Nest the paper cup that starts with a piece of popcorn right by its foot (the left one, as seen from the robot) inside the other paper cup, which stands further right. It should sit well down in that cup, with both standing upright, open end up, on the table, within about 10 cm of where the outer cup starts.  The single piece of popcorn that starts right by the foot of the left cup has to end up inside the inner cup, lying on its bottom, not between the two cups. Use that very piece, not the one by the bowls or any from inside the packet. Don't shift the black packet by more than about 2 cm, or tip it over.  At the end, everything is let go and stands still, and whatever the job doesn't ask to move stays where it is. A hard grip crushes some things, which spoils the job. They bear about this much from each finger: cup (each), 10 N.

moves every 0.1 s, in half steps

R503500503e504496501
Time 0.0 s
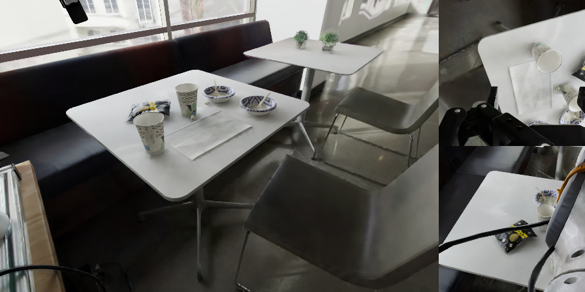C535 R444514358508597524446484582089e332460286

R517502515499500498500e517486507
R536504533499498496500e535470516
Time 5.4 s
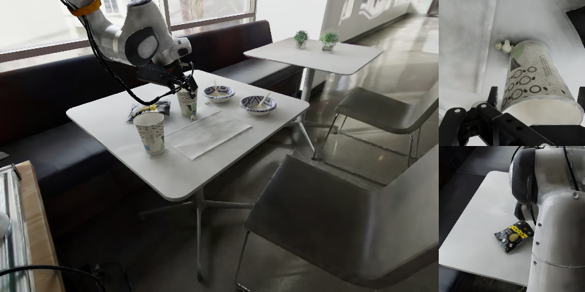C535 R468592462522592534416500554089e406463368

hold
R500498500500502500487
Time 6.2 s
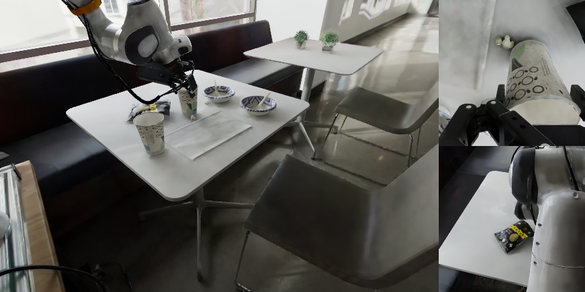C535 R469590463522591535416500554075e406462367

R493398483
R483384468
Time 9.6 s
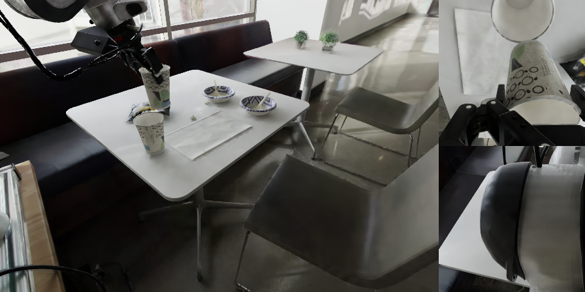C535 R452560413525592530422501563075e373440320

R438494392504510499500e412512394
R460492435504508499500e442512428
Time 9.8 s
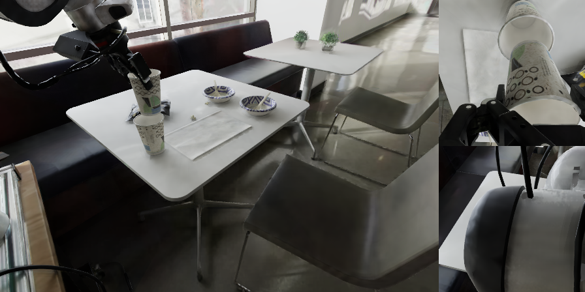C535 R448560405525592530423501564075e367440313

R479490467504506499500
R491490484504506499500
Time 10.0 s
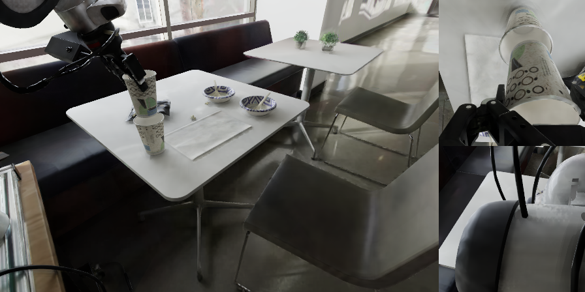C535 R446560403526592530423501564075e365441311

R497492490504506499500
R500494494
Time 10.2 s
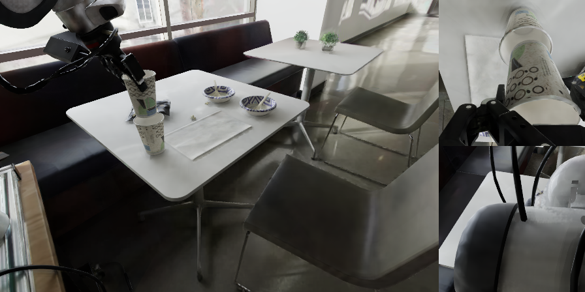C535 R446560402526592530423501564075e365441310

R500494494
R501492496
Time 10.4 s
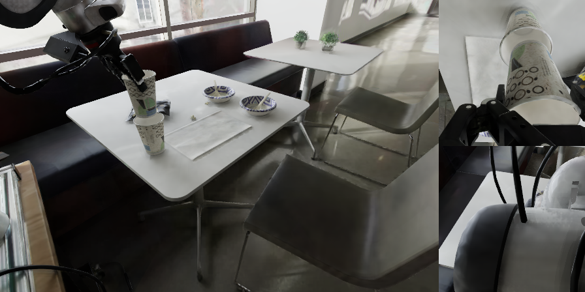C535 R446560402526592530424500565075e364441310

R499494498
R499496498
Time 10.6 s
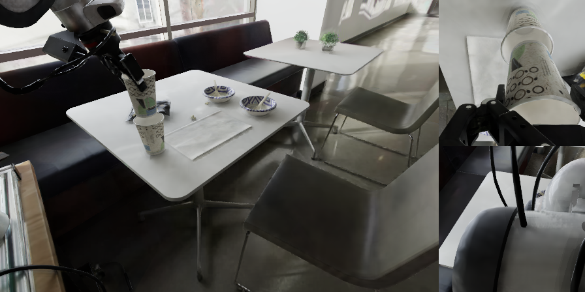C535 R446559401527591530425500566075e364441309

hold
hold
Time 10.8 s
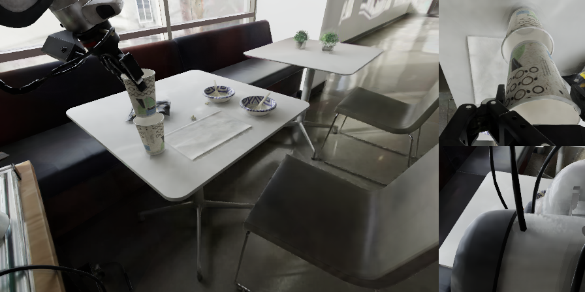C535 R446559401527591531425500566075e363441308

R499500504
R499500504
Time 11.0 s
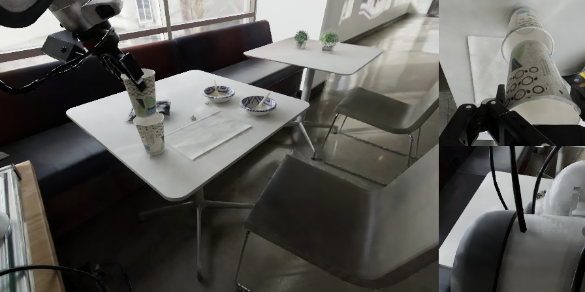C535 R446559401527591531425500566075e363441308

R499500504
R499502504
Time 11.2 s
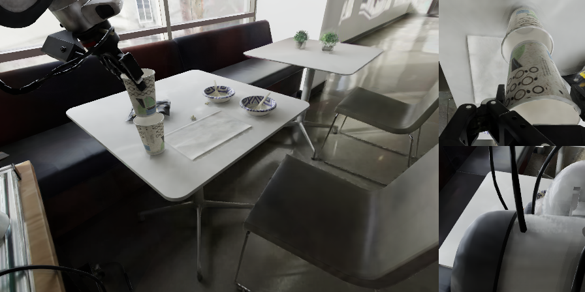C535 R446559401527591531425500566075e363441308

hold
hold
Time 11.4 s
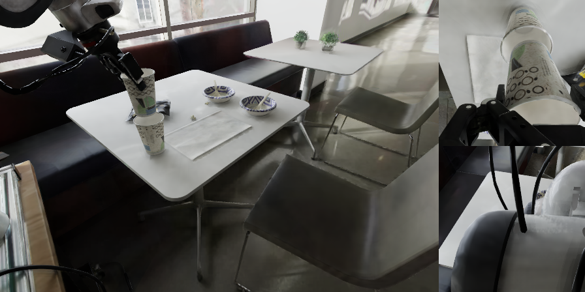C535 R446559402527591531425500566075e363441308

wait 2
R502532499
R504562499
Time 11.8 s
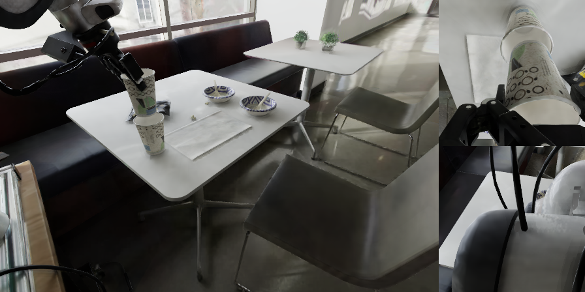C535 R446560402528591532425500566075e364441309

R506580498
R506590498
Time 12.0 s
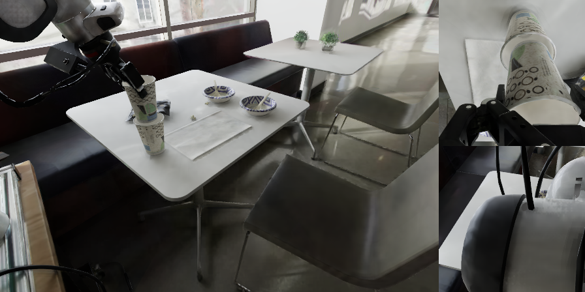C535 R446565401528591532425500566075e368440313

R507584502
R508572504
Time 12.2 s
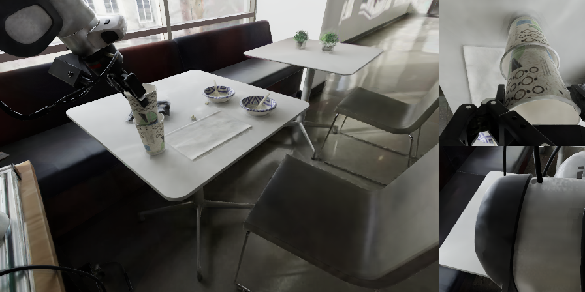C535 R446571401528591532425500566075e373440318

R506560505
R508546504
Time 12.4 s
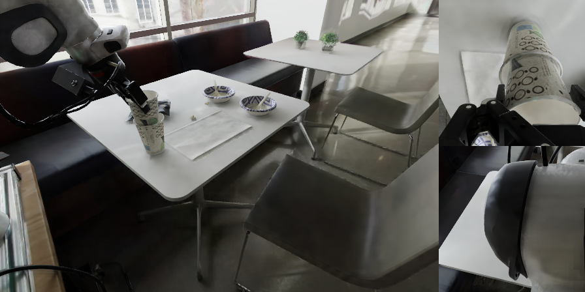C535 R445575401527591531425500566075e376440322

R508538504
R508530504
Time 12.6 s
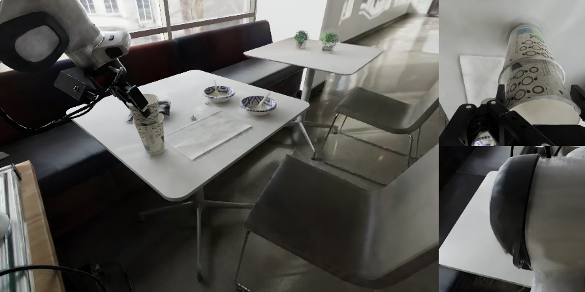C535 R445578401527591531425500566075e379440325

R508526504
R509524503
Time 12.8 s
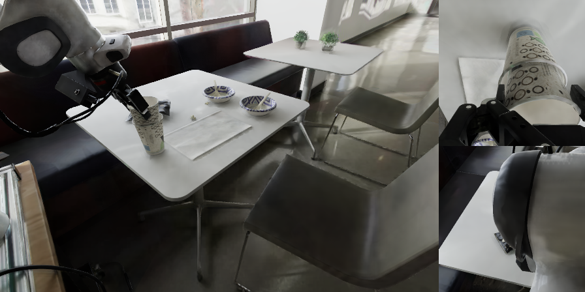C535 R445579401527591531425499566075e381440326

R509524503
R509524503
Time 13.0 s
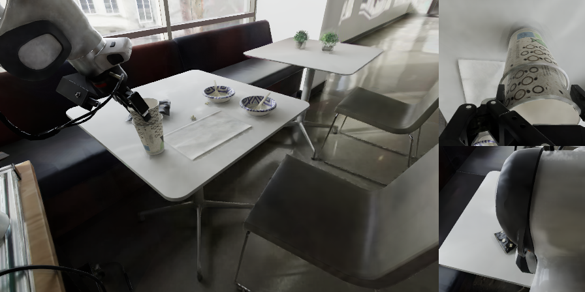C535 R445581401527591531425499566075e382440328

R510520505
R508514506
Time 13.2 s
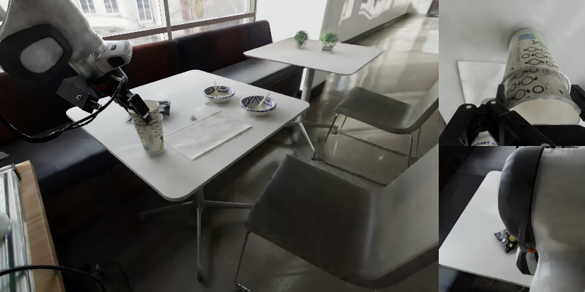C535 R445582400527591531425500566075e383441329

R508510506
R508506506
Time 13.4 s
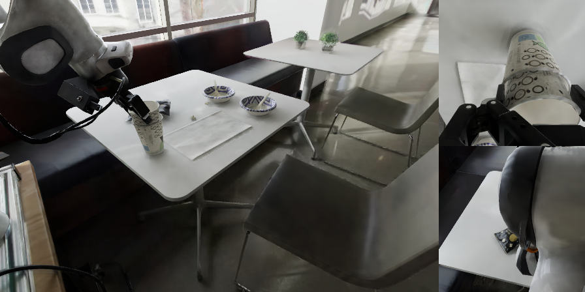C535 R445583400527591531425500566075e384441330

R508504506
R508502506
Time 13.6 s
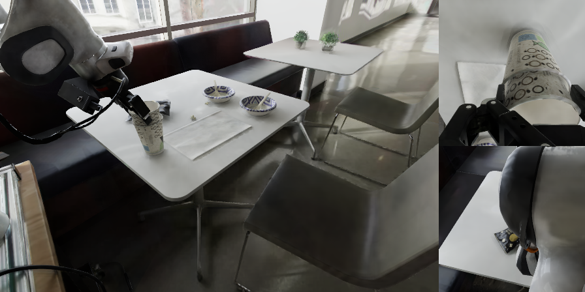C535 R446583401527591531425500566075e384441330

R508502506
R506502505
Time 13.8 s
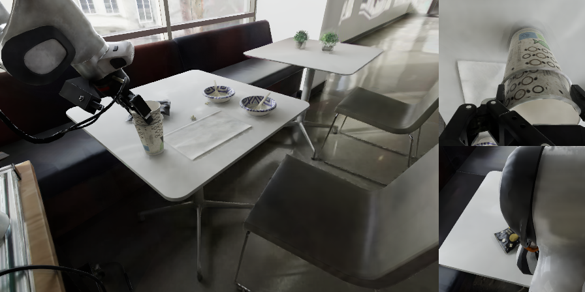C535 R446583401527591531425500566075e384441331

hold
hold
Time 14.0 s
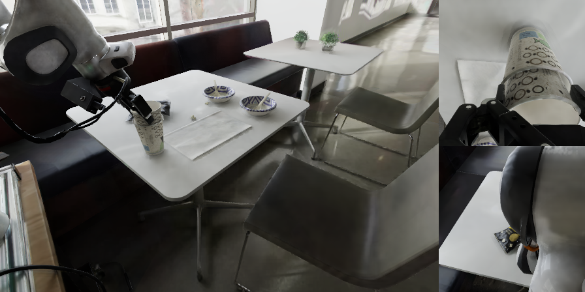C535 R447583401527591531425500566075e385441331

hold
hold
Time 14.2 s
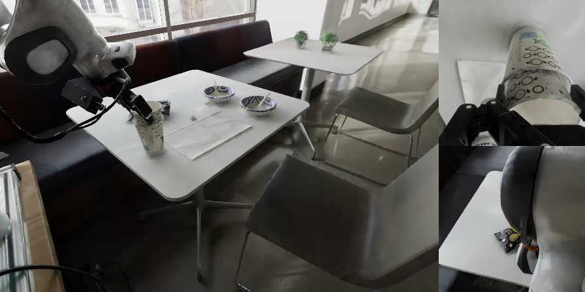C535 R447583401527591531425500566075e385441331

hold
hold
R497498499498500501514
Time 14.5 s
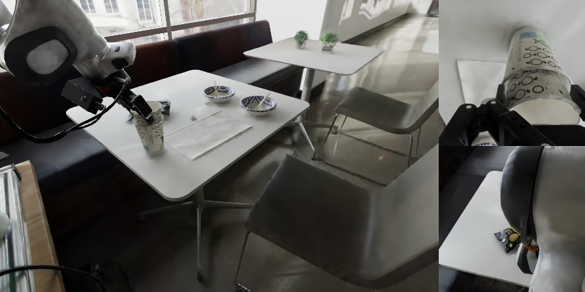C535 R447583401527591531425500566076e385441331

R497498499498500501514
R499498498498500501511
